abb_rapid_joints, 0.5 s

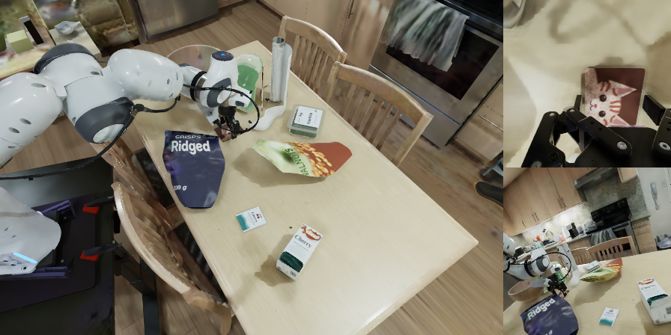R joints 8 65 25 -75 -31 133 26, 644 324 5, -2 0 -100, -25 97 1, 88. Camera 502 -491 915, 16 55 -82, 96 -28 0
MoveAbsJ [7.6,64.8,25.5,-75.2,-31.2,132.7,25.9], vmax, fine, tool0;
g_MoveTo 87.6;

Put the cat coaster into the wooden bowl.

MoveAbsJ [8.5,64.6,24.3,-75.5,-31.2,133.7,27.1], vmax, fine, tool0;
g_MoveTo 87.5;
